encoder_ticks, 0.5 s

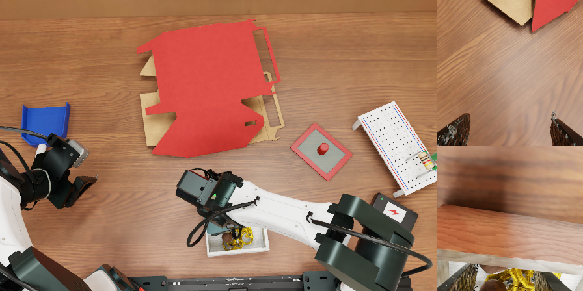R joints 60 105 63 -49 0 47, 153 12 37, -1 -2 -100, 22 -98 2, 38. L joints 39 82 54 -58 37 81, 251 325 136, 42 -43 -80, -69 -73 3, 60. Camera 29 36 910, 33 -1 -94, -3 -100 0
2732,3240,2760,1488,2049,2583,38,2492,2979,2658,1392,2466,2967,60

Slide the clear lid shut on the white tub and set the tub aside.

2697,3103,2840,1335,2072,2515,38,2489,2976,2664,1393,2494,2975,61
